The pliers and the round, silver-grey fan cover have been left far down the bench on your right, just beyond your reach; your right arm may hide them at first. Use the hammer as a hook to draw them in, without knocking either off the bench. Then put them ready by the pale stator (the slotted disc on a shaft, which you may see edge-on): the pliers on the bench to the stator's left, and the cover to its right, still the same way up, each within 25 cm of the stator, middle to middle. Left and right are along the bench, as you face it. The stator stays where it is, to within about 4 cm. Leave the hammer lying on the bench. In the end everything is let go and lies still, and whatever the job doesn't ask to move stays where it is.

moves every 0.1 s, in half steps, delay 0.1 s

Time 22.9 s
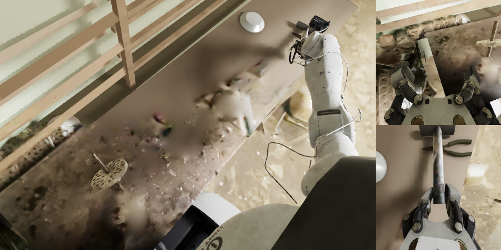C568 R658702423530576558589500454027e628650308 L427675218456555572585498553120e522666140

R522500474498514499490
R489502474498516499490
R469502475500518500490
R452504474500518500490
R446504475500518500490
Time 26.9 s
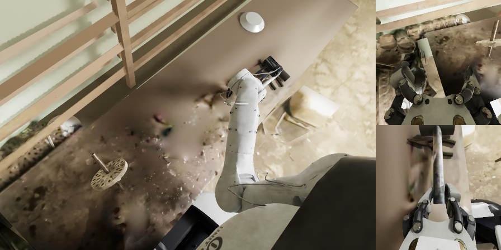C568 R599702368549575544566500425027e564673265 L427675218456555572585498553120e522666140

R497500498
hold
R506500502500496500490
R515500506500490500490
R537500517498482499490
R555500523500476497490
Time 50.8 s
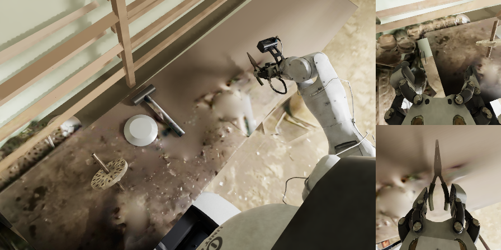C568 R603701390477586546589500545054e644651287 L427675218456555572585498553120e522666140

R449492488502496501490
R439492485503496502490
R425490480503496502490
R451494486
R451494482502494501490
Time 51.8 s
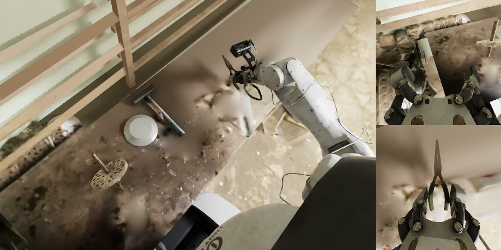C568 R576698381472584547586500550054e642653290 L427675218456555572585498553120e522666140

R428490469503492502490
R453492480502494501490
R454492478502494501490
R443488473503492500490
R431488466502490501490e489492524
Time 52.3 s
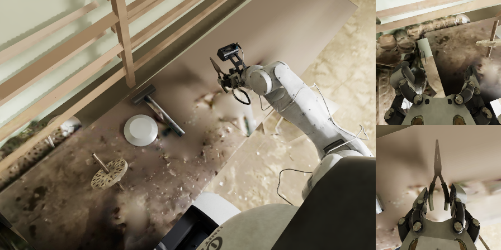C568 R562696375470583547584500554054e639653293 L427675218456555572585498553120e522666140

R455492480502494501490
R459490475503490500490
R450486463501488498490
R440482453500484500490
R460486473502490501490
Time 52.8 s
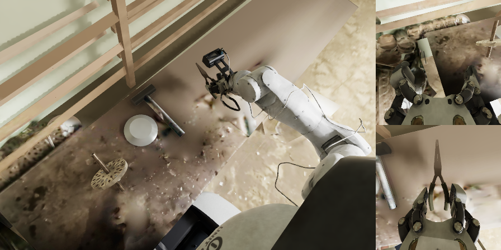C568 R550694366466583545579500561054e637652297 L427675218456555572585498553120e522666140

R463488470500490500490
R455486457498486499490e494480528
R445482450500482500490e492476534
R465486469501488498490
R464486468500488500490
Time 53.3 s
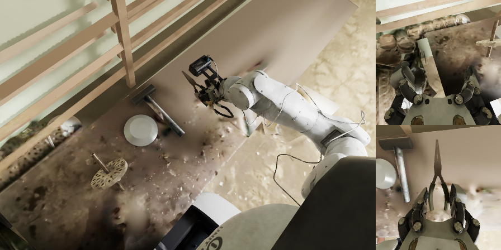C568 R539691356462583540572500569054e635649303 L427675218456555572585498553120e522666140

R454484458500484500490
R445482450498482499490
R464486468500488500490e486480529
R463484470502488501490e485478531
R457484461501486498490
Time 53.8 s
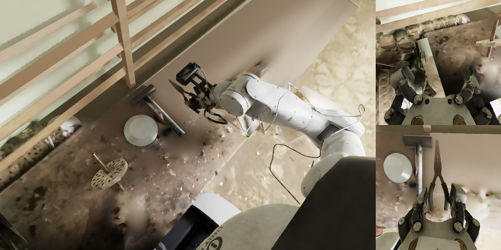C568 R529688346458584534563500577054e631648308 L427675218456555572585498553120e522666140

R445480450498482499490
R461484469500488500490
R461484469502490501490e473488527
R453484456500488500490e463488530
R447480451501484498490
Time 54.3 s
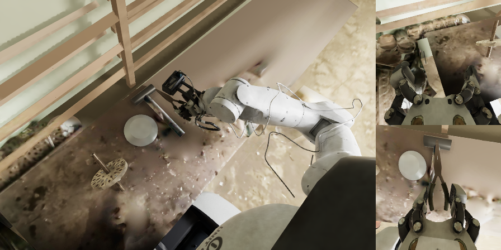C568 R519685336456585529554500584054e623647313 L427675218456555572585498553120e522666140

R462484467500490500490
R461486466500490500490
R455486457500488500490e453488527
R445482447498488499490e443484530
R466486472501492498490
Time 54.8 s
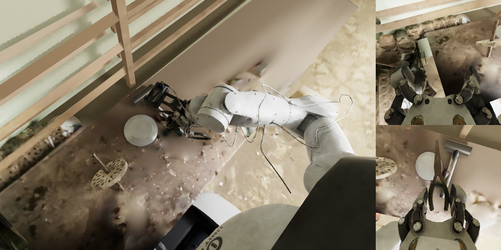C568 R509682325454586523546500589053e613648318 L427675218456555572585498553120e522666140

R461486469502490501490
R454486458501490498490e446488520
R445484447498488499490e433482523
R463486470501492498490
R464488468501492498490
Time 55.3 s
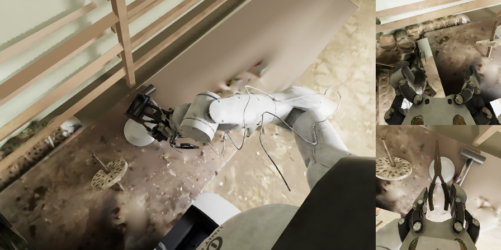C568 R498679315454587519538500593053e600645323 L427675218456555572585498553120e522666140

R454486458500490500490
R446482448500488500490e435474514
R465488467500492500490e457462521
R463488473503492500490
R454492461501492498490
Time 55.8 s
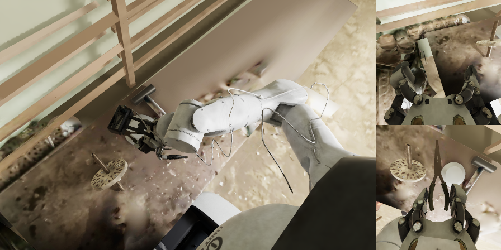C568 R489676305453587515531500595053e587641325 L427675218456555572585498553120e522666140

R445492447500490500490
R465494467500494500490e456470505
R465496467500494500490e458464506
R455494464504492501490
R446496448502490501490
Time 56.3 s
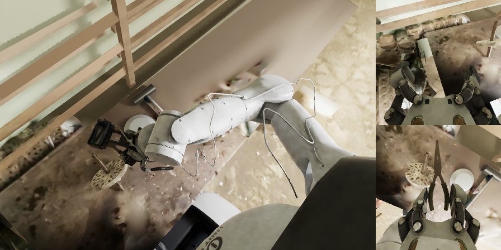C568 R478675294453588511524501597053e575637324 L427675218456555572585498553120e522666140

R463498466
R464498468502496501490e456474492
R454498458503494500490e446468490
R447496451503492500490
R462496467
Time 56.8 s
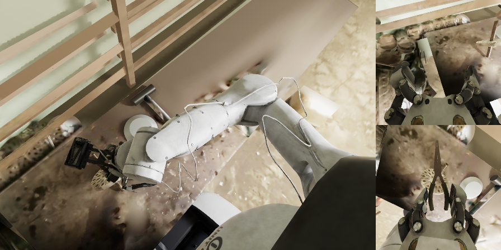C568 R468675283453588509519500598053e562634321 L427675218456555572585498553120e522666140

R465498467502494501490
R455498457502492501490e452478477
R446498445502492501490e444474468
R463496470
R465498467502494501490
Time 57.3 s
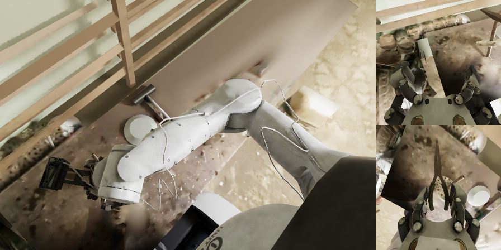C568 R457675272452587506513500599053e550631314 L427675218456555572585498553120e522666140

R455498457500492500490
R448498446500492500490
R465498467
R467506468502496501490e470486470
R455516460502494501490e462488460
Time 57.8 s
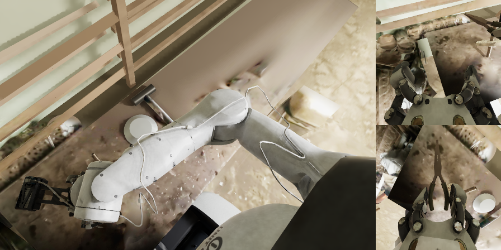C568 R448676262452588503508501600053e541630305 L427675218456555572585498553120e522666140

R454516454503494500490
R465534464
R470554470500498500490
R477564473
R484566481
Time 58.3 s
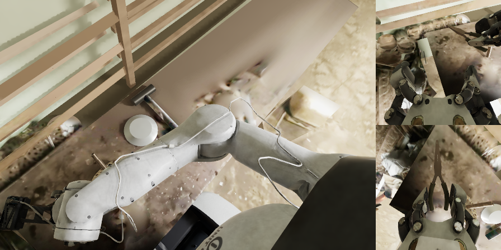C568 R438684253451587502505500600053e534631295 L427675218456555572585498553120e522666140

R489570487
R494572491
R498568493
R501560496
R501552498
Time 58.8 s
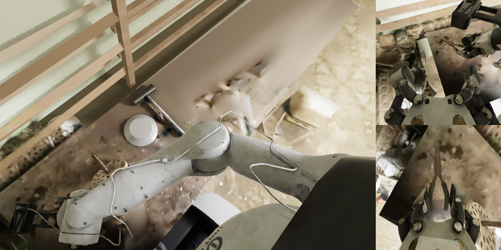C568 R436701250451587502505501600053e534638288 L427675218456555572585498553120e522666140

R501538498
R501530498
R498526499
R498522499
R498518499
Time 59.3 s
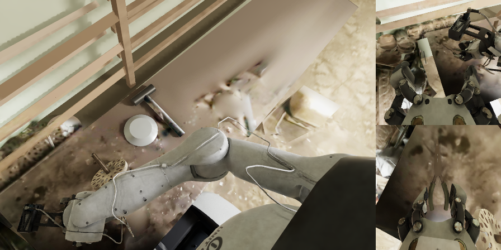C568 R436709250452588502505501600053e535642286 L427675218456555572585498553120e522666140

R500514497
R501512498
R500512500
R498514499
R498512499
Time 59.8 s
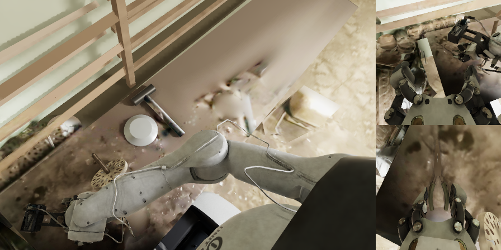C568 R436713250452588502505501600053e535644285 L427675218456555572585498553120e522666140

R500506497
hold
hold
hold
R500502500502498501519
R500500500502498501519
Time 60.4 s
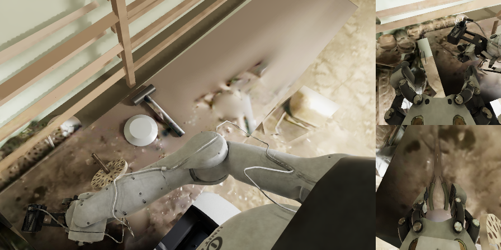C568 R436714250451587502504500600054e536644284 L427675218456555572585498553120e522666140

R500500500500500500516
hold
hold
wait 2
R500490500
R500480500
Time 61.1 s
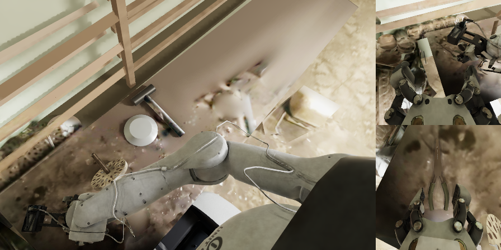C568 R436714250451587502504500600071e535644284 L427675218456555572585498553120e522666140

R499458502
R499442502
R496434502
R496434502
R496450502
